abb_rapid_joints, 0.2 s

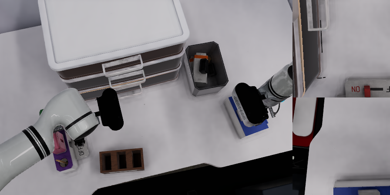R joints 31 77 -126 -80 67 74 -66, 303 -300 117, 0 4 -100, 99 13 0, 58. L joints -60 -97 144 74 -51 -79 20, 354 185 109, 16 19 -97, -98 -6 -17, 61. Camera 159 27 978, 27 -6 -96, -21 -98 0
T_ROB_R: MoveAbsJ [30.6,77.5,-125.5,-80.1,67.2,74.1,-66.1], vmax, fine, tool0;
T_ROB_R: g_MoveTo 57.9;
T_ROB_L: MoveAbsJ [-59.8,-97.5,144.2,73.5,-50.9,-79.2,20.4], vmax, fine, tool0;
T_ROB_L: g_MoveTo 61.4;

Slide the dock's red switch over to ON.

T_ROB_L: MoveAbsJ [-60.5,-96.8,143.5,74.9,-51.5,-80.5,19.9], vmax, fine, tool0;
T_ROB_L: g_MoveTo 62.6;
